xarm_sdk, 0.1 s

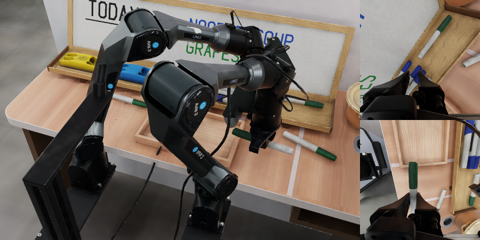R 162 -222 95, 16 0 -99, 98 -8 16, 16. L 369 -168 91, 50 -9 -86, -70 -63 -34, 22. Camera -516 -281 765, 68 27 -68, 36 -93 0
right.set_servo_cartesian([161.8, -222.2, 95.1, 171.1, -0.7, 85.4])
right.set_gripper_position(133)
left.set_servo_cartesian([368.8, -167.7, 90.8, -158.4, -22.1, -56.5])
left.set_gripper_position(191)

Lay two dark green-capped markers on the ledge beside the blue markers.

right.set_servo_cartesian([166.8, -223.2, 94.8, 171.1, -0.7, 85.4])
right.set_gripper_position(0)
left.set_servo_cartesian([355.6, -136.1, 90.7, -160.4, -24.8, -44.2])
left.set_gripper_position(184)
